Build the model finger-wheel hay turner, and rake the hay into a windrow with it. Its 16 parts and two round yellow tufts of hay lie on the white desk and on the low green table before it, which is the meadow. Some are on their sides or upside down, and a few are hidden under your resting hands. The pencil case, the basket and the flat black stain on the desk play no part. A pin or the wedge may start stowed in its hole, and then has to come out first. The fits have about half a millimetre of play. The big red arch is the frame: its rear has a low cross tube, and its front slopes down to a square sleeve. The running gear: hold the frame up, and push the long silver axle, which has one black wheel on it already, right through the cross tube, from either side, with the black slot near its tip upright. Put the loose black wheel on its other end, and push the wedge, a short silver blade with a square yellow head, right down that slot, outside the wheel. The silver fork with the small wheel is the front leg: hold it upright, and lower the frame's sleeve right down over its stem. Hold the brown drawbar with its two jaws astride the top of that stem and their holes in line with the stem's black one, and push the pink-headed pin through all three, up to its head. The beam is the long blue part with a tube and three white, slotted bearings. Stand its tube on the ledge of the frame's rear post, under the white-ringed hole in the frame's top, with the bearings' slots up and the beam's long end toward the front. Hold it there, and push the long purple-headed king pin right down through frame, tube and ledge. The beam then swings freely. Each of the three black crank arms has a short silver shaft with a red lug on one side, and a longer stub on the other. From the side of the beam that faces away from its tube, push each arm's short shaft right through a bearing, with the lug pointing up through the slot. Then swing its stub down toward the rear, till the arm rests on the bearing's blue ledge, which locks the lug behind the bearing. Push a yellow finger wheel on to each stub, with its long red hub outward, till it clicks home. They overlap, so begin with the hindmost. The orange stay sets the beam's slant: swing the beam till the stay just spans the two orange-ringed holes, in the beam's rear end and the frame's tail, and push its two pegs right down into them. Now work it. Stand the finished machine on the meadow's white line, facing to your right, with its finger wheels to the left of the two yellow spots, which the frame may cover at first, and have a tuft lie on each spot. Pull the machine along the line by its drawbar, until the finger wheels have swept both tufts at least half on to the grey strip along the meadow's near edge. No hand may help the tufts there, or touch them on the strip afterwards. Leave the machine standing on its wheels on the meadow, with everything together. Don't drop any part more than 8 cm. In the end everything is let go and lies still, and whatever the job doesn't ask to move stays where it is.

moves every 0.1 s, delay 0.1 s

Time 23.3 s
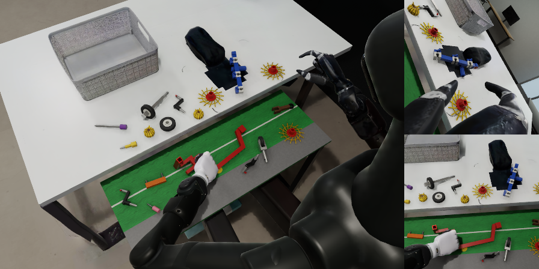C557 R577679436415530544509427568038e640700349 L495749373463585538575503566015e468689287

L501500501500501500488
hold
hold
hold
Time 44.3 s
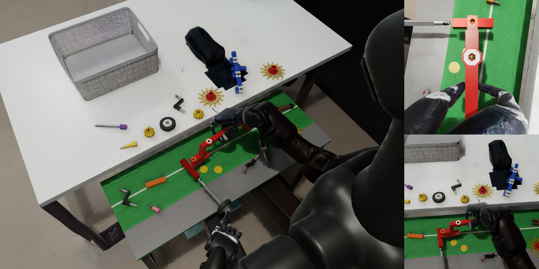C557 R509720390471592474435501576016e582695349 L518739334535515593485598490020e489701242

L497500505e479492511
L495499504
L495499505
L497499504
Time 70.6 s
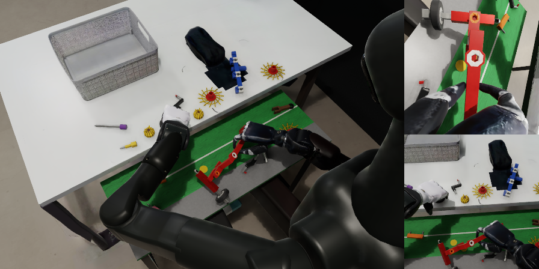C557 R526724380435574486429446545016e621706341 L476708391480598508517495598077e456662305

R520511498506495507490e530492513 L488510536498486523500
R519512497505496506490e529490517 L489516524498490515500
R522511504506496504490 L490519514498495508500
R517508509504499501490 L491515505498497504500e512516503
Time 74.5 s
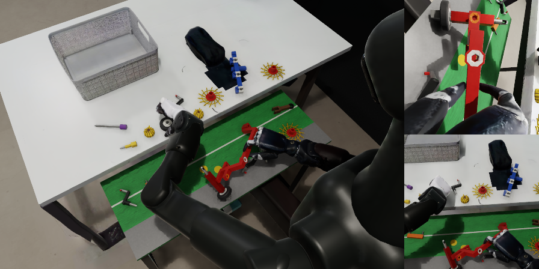C557 R533728379421561494441427536016e633703346 L465718404450587500501500600075e473675319

L503506499500500498460
L501503499500500499460
L501502499500500500460
L501502499499500500460
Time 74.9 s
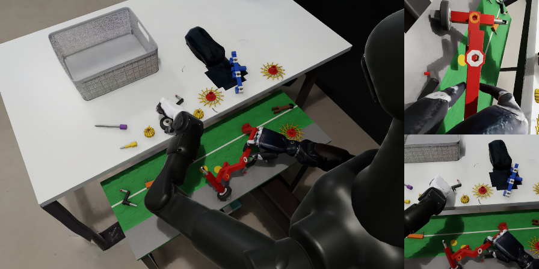C557 R533728379421561494441427536016e633703346 L465719405450587501500499600054e475678318

L501502499499500500460
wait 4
L500494500
L500486500
L500479501
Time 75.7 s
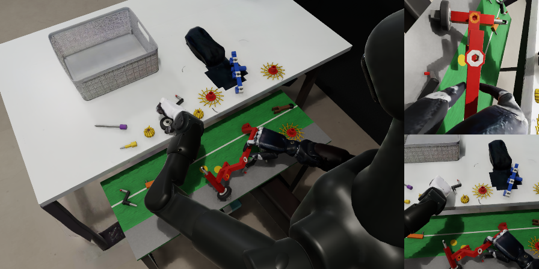C557 R533728379421561494441427536016e633703346 L466719404451587499500501600054e475678318

L498476502
L496480503e499499500
L497487503e501502499
L498494502
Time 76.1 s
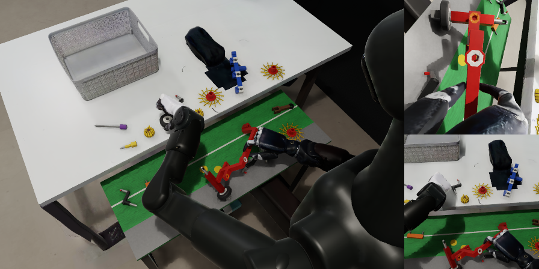C557 R533728379421561494441427536016e633703346 L466713404450587499500501600054e474676318

hold
L499497501
L499497501
L499497501
L499498501
hold
L505499490497503492490
L510500480493507484490
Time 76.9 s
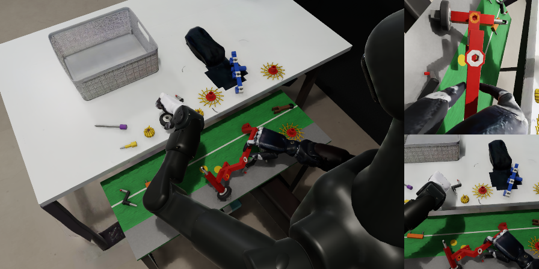C557 R533728379421561494441427536016e633703346 L467712404453588499502502600054e473676317

L510498470490508480490
L510499465489508478490
L514500463489509477490
L515503461488509476490
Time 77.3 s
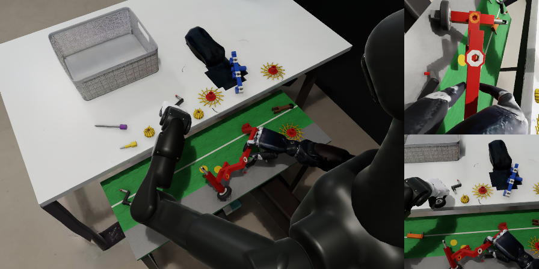C557 R533728379421561494441428536016e633703346 L476713390485598488520515597054e467675311

L519509459488509477490
L522513458489508477490e484495478
L522518463491506483490e486496479
L515520470493504490490
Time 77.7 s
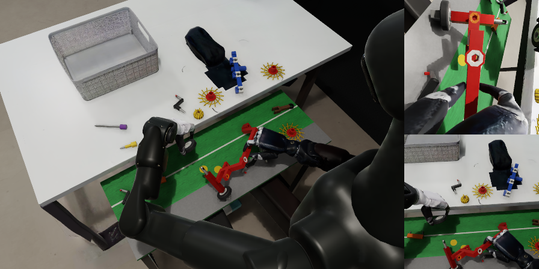C557 R533728379421561494441427536016e633703346 L485715377512596475536519591054e462674304

L515518479496503494490
L515516485498502496490
L513512490e497500494
L511511493e496497496
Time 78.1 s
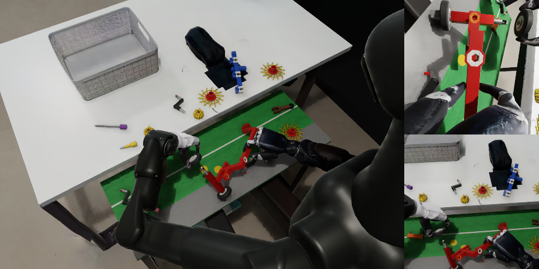C557 R533728379421561494441428536016e633703346 L491722369519594470541520589054e461676299

L504506495
hold
hold
hold
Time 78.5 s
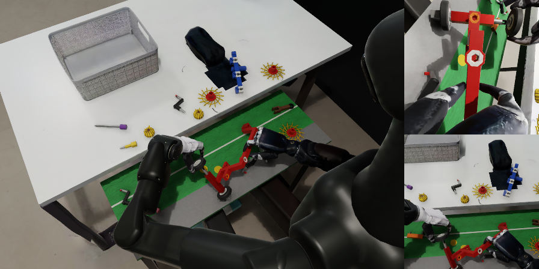C557 R533728379421561494441428536016e633703346 L492724367518593469542521588054e460676298

hold
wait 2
L500500501499498497490
L499499502498497494490
L498500502499498496490
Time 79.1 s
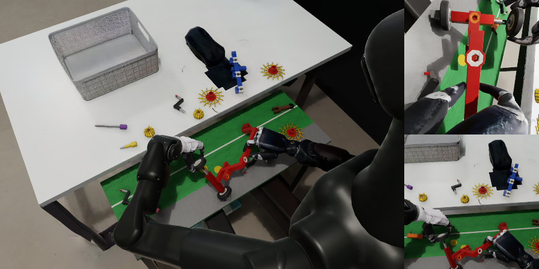C557 R533728379421561494441428536016e633703346 L493724367522592468541521589054e460676298

L499501501
L502502500
L503503499e497495500
L505504498e496495500
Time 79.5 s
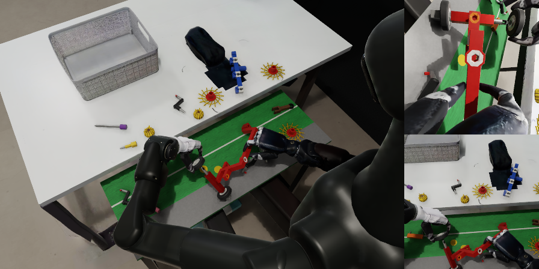C557 R533728379421561494441428536016e633703346 L492724368525592469540520590054e460675298

L504506495
L503503497
L503504498
L503503499
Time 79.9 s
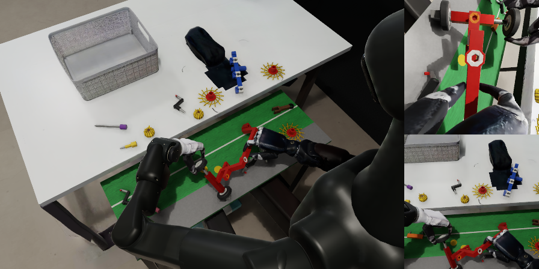C557 R533728379421561494441428536016e633703346 L494726367524592469540520589054e460675297

L502502499
L501501499
hold
L501501499
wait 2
L502502499499500499490
L503502499498500498490
L504503499
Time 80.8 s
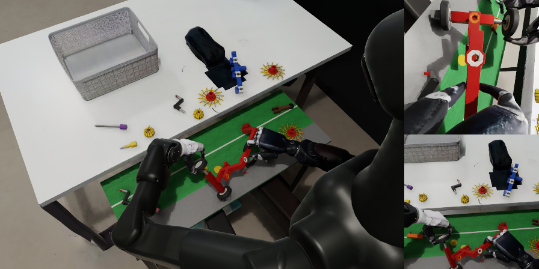C557 R533728379421561494441428536016e633703346 L494726366525592469540520590054e460675297

L505504498
L505503498
L505503498
L502501500
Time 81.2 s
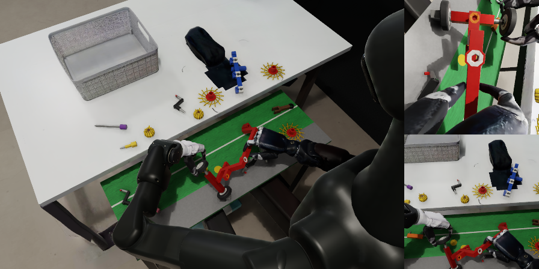C557 R533728379421561494441428536016e633703346 L495727366526591468540520589054e460676297

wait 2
L502501500
L504503499499499499490
L505505497
L505506496
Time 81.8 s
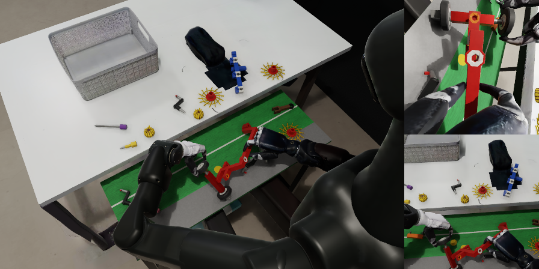C557 R533728380421561494441428536016e633703346 L495728366526591467540521589054e460676297

L507507495
L509509495
L510510493
L511511492e500501498
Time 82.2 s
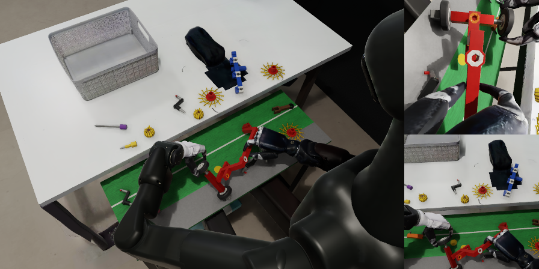C557 R534728380421561494441428536016e633703346 L496728366526591469538520590054e460676296

L511510492e500500499
L510509492498502499490
L509508492498502499490
L509507492498502498490
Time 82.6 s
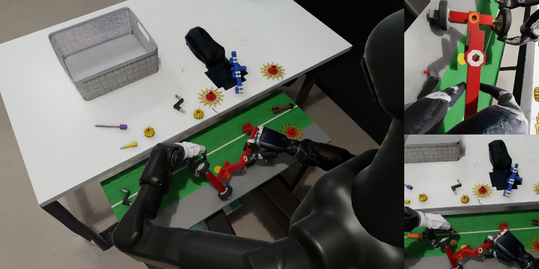C557 R534728380421561494441427536016e633703346 L496729366526592470537519591054e460676296

L509507492497502498490
L509507492497502498490
L509507493498502498490
L509507493498503499490
L508507492497503499490
L508507492497502499490
L508507493498502498490
L508507493498502498490
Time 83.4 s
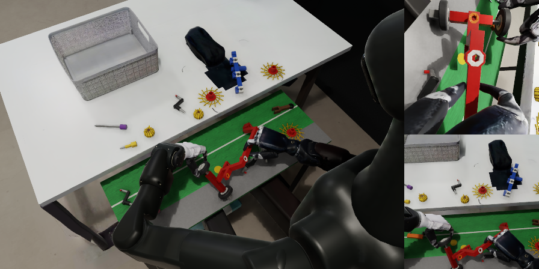C557 R534728380421561494441427536016e633703346 L496729366526592470537519591054e460676296

L508507493498502499490
L508506494
L507506494
L507506494498501499490
L507506494
L507505494
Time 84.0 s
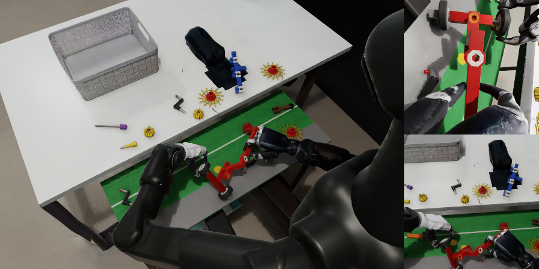C557 R534728380421561494441427536016e633703346 L496729365526592470538519591054e460676296

L507505494
L506505494498502499490
L506505494498502499490
L506505494498502499490
L506505494
L506505495
L506505495
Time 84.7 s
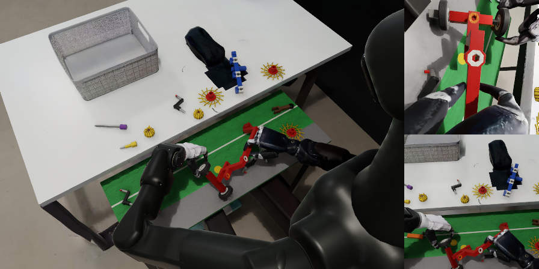C557 R534728380421561494441427536016e633703346 L497729365526592469538519590054e460676296

L505504495
L504503496
L504503496
L502501498
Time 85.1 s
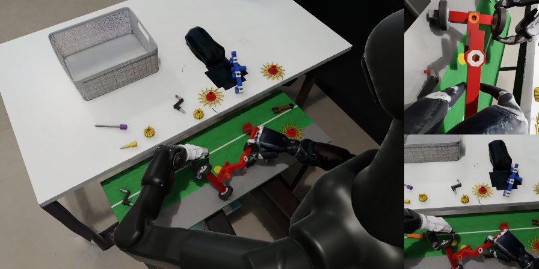C557 R534728380421561494441427536016e633703346 L498731364526591468539521590054e460677296

L498498501
L498498501
L498498502
L498498501
L498498501
L498498502
L499499501
L499499501
hold
L499499501500499500520
L499499501500499500520
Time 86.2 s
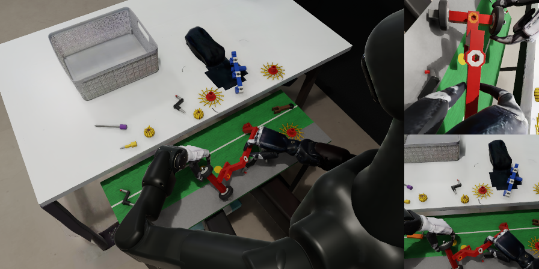C557 R534728380421561494441428535016e634703346 L499731363526591467540521589054e461677296

L500500501500500500516
L498501501500500500505
L498500501
hold
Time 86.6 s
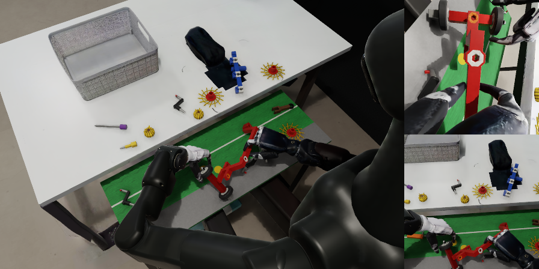C557 R534728380421561494441428536016e633703346 L499731363527590467540521589064e460677296

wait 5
L497490504
L493480508
L481468514502496502500
Re505494513 L470461519504493504500
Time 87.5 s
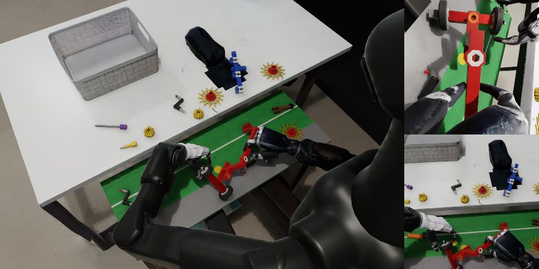C557 R534728380421561494441428536016e633703346 L498727365528590466540521589064e459675297

R495498502499498496490e503491521 L458461519506489506495
R491496506499496491490 L452464518506486507495
R488495506498496490490 L447470515506484508484
R486494505498496490490 L445473515507484508486
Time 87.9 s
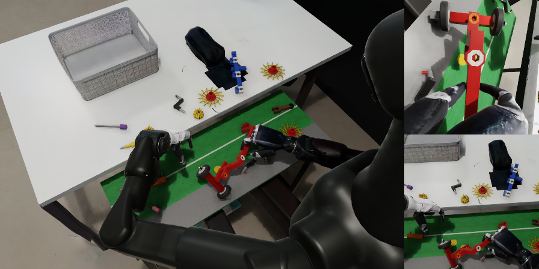C557 R531727381426566490435433537016e632700352 L482713372526594477523517596060e455667296

R485494504498496490490e489488527 L443479514507483508484
R484494504498496490490e487487528 L441482514507482508489
R484495506499495490490 L441489514507481509493
R484495506499495490490 L441494514508480509500
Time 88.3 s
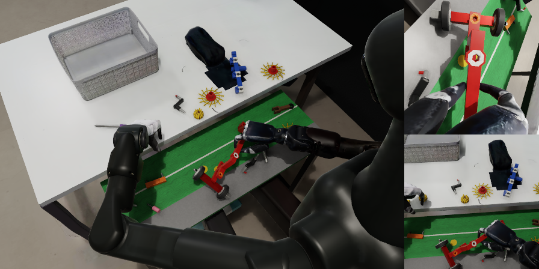C557 R526727383437576483424446536016e628697360 L460706377519598491498509600039e451662294

R482496504498496490490 L451505513507483507500
R481496502498496490490 L458515510506485507500
R481497502498495490490 L477523507503491504500
R481498501498495491490 L495528503501496501500
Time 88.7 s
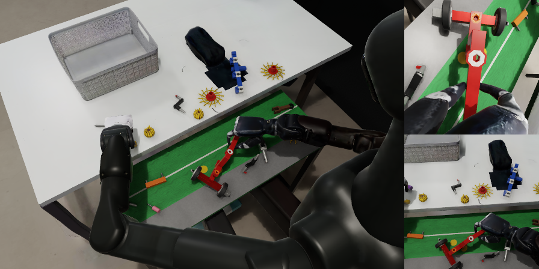C557 R521726386451584478415460534016e620693368 L440707383508600505475497597037e452663294

R481499501498495491490 L502519501e508515502
R480499501498496490490 L503509499e505510501
R480500500498496490490 L502503499
R480501499498495490490
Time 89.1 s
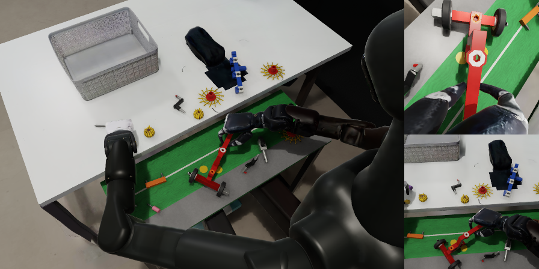C557 R516727387465589472409474532016e610688373 L439712383507600506472496596037e454667295

R481501499498495491490 L500502499
R482501498498495492490 L500502499
R487500497499497496490
R492499497
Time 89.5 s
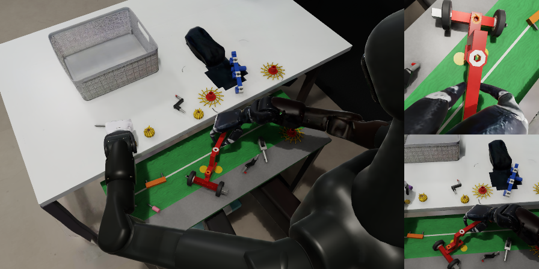C557 R511728388478592467405486527016e601683377 L439713383507600506472496596037e454667295

R497500497
R498500497
R498501497
R498500497
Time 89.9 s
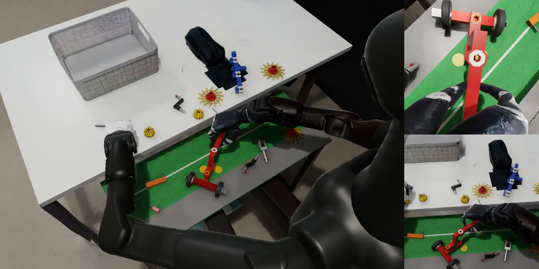C557 R510728388478592467404487527016e599682377 L439713383507600506472496596037e454667295

R499500498
hold
hold
hold
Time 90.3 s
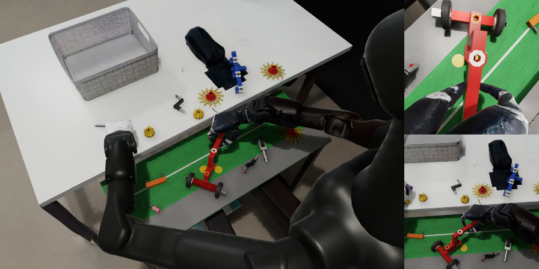C557 R509728387479592467404487526016e599682377 L439713383507600506472496596037e454667295

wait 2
L500506501
L500510502
L501511502
L501507502
L501506501
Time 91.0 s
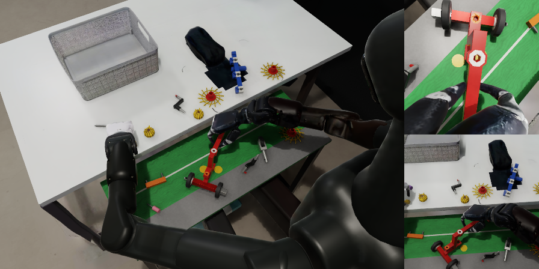C557 R509728387478592468404487526016e599682377 L439716384508600506472497596037e455669296

L501507501
L501508501
L501506501
L501505501500500500484
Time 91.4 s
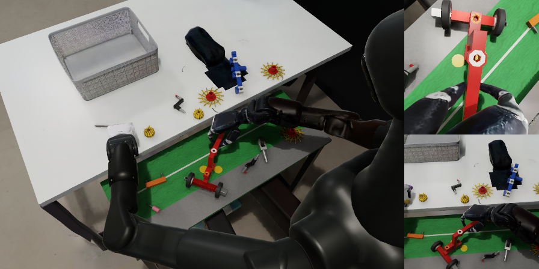C557 R509728387478592468404487526016e599682377 L439718384508600506472497596037e456670296

L500504501500500500484
L500503501500501500477
L500501501500501500482
L500500501500500500491e502504500
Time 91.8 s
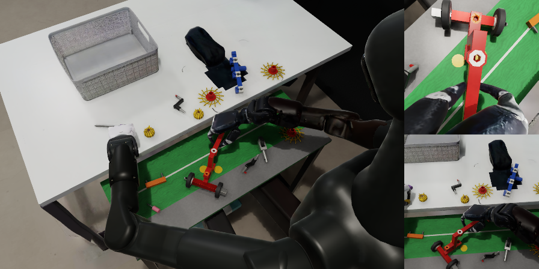C557 R509728387478592468404487526016e599682377 L439720384508600505472497596013e456670297

L500500501500500500491e502504500
L502501500501500499491
hold
hold
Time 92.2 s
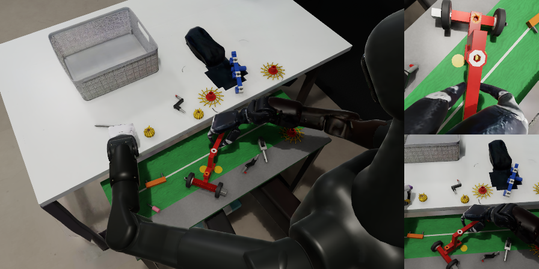C557 R509728387478592467404487526016e599682377 L439720384508600505473497596013e457671297

hold
hold
L500492500
L499485500
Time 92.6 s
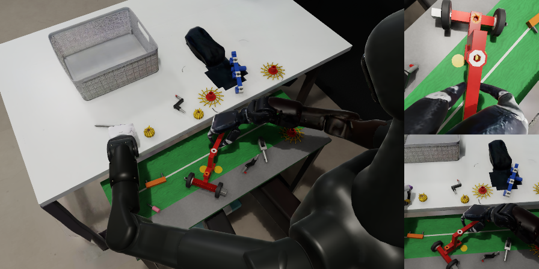C557 R509728387478592467404487526016e599682377 L440720384508600505473497596013e457671296

L499479501
L497477501
L498482503
L498490503
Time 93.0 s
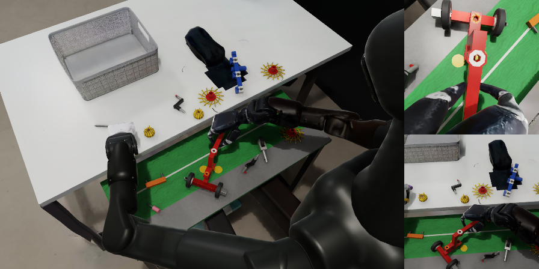C557 R509728387478592467404487526016e599682377 L440715383509600504473498596013e456669295

L499495502
L499496502
L499496502
L499496502
L499497502
L499498501
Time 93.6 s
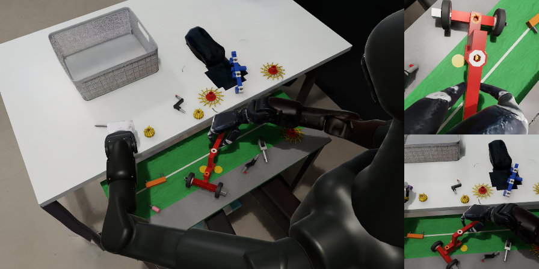C557 R509728387478592467404487526016e599682377 L440714383509600505473498596013e455669295

hold
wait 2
L498496492505495495491
L497494484510491489491
L501497477514487485491
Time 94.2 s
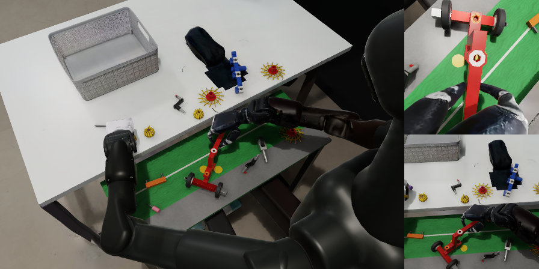C557 R509728387478592467404487526016e599682377 L440711384513598511469493595013e455670293

L508503475514485482491
L519506477515486481491
L525508480516486481491e530547466
L530511482516486481491e541553471
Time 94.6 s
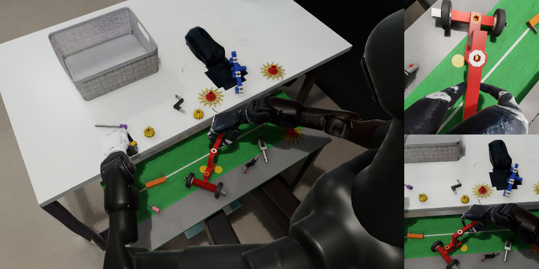C557 R509728387478592467404487526016e599682377 L443708376531587537448483584013e459680279

L535513484516486479491
L537515486516486479491
L538515487517485480491
L542518489517484479491e589548496
